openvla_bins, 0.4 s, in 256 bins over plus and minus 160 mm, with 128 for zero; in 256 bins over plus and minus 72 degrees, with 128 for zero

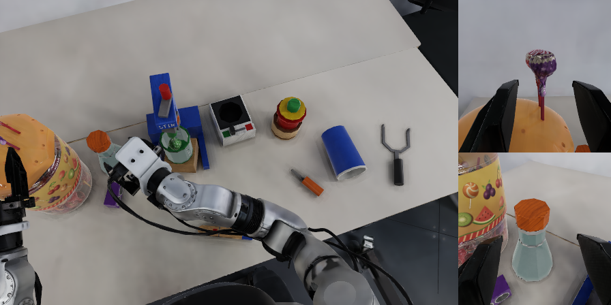R -208 1 594, -77 -45 44, 61 -72 32, 61. L -337 9 443, -16 -98 9, 99 -16 4, 43. Camera 680, 0 -40 -92

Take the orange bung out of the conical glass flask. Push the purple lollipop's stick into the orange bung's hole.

121 126 133 127 129 127 192 128 128 128 128 128 128 135
